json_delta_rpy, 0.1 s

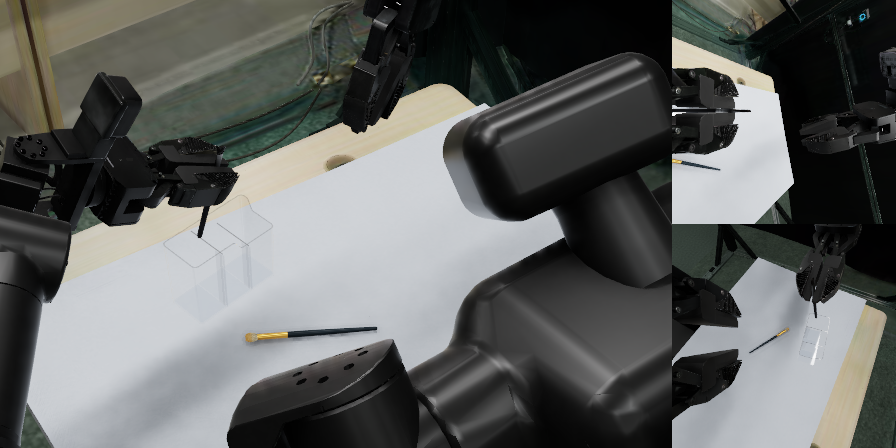R 454 -89 273, -7 38 -92, 45 -81 -37, 30. L 515 65 230, 10 -91 -40, -98 -2 -21, 5. Camera -332 479 1009, 61 -41 -68, -56 -83 0

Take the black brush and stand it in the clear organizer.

{"right": {"position": {"x": 0.3, "y": -0.4, "z": -0.3}}, "left": {"position": {"x": 2.7, "y": 1.5, "z": 0.8}, "rotation": {"roll": -0.6, "pitch": 1.4, "yaw": -0.1}, "grip": 0.00}}
